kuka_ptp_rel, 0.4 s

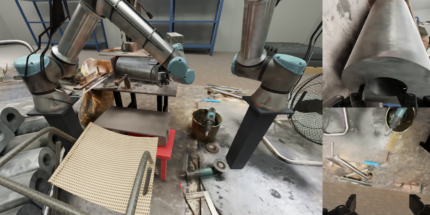R joints 44 -128 110 -95 -70 -40, 372 -603 435, 50 -1 -87, 2 100 0, 88. L joints -5 -44 83 -63 -33 -66, 310 1 71, 88 43 -22, 23 4 97, 56. Camera -557 5 368, 83 -1 -56, -1 -100 0

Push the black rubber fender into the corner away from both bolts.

L: PTP_REL {A1 1.44, A2 1.86, A3 -3.83, A4 2.49, A5 -0.84, A6 -0.52}
L: GRIP(57.5)
